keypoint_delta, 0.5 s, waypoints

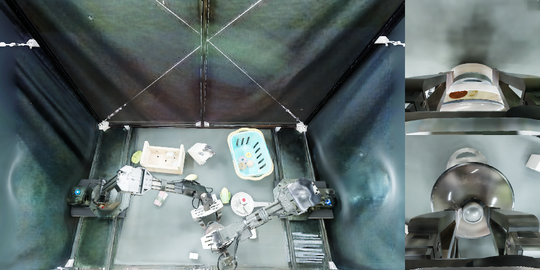R 76 1127 44, -3 100 -1, -97 -3 -25, 27. L 54 1187 107, 20 85 -49, 93 -1 37, 58. Camera 1225, 1 90 44, 100 -1 0

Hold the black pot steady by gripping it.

R498508502478499493530501507 L500500500493500497506500503
